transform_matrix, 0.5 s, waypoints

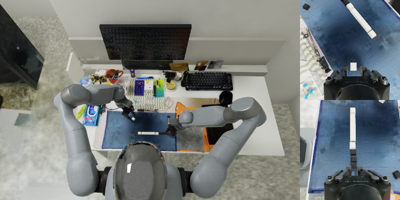R 337 -123 16, 0 34 -94, 100 0 0, 14. L 444 114 14, -20 -27 -94, -82 57 1, 34. Camera -41 -31 1357, 42 2 -91, 1 -100 -1
right matrix: 0.004 1.000 0.000 0.337 0.939 -0.004 0.344 -0.123 0.344 -0.001 -0.939 0.016; gripper: 0.014
left matrix: -0.534 -0.822 -0.196 0.444 -0.777 0.569 -0.271 0.114 0.334 0.008 -0.942 0.014; gripper: 0.034

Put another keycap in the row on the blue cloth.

right matrix: 0.003 1.000 -0.001 0.337 0.939 -0.003 0.343 -0.124 0.343 -0.002 -0.939 0.016; gripper: 0.034
left matrix: -0.535 -0.823 -0.189 0.444 -0.775 0.568 -0.279 0.113 0.337 -0.003 -0.942 0.013; gripper: 0.010
